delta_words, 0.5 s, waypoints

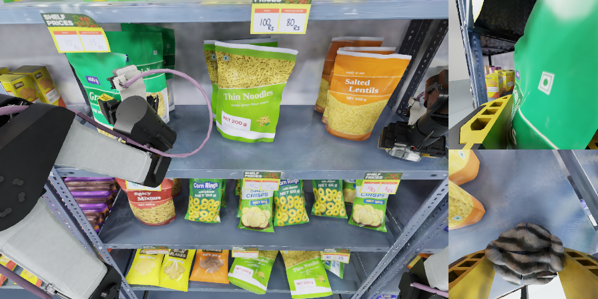R 490 396 503, 23 84 49, 92 -2 -39, 76. L -254 227 498, -71 -23 67, 69 -4 72, 39. Camera 427, -1 62 79, 100 1 0

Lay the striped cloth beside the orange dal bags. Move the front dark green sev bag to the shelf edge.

R right 34 up 8 away 57 tipaway 3 ccw 11 close 7 L left 3 down 5 near 4 ccw 2 open 36
